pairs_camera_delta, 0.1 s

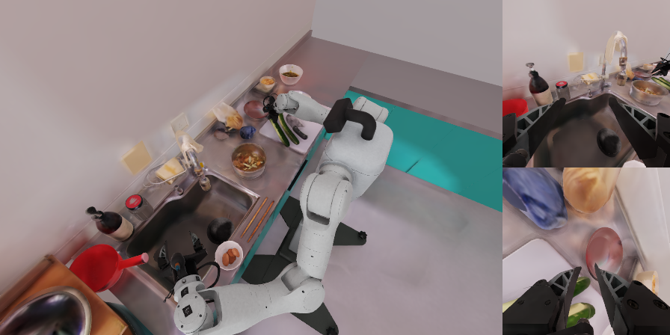R 90 -329 1338, -38 5 92, -17 -99 -2, 30. L -249 239 725, -43 -53 73, 89 -37 25, 82. Camera 993, -1 -58 -82

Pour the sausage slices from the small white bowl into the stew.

R: position x=+0 y=+0 z=+0 grip=+1 | L: position x=+10 y=+12 z=+12 rotation rx=-4.0 ry=-0.9 rz=+1.3
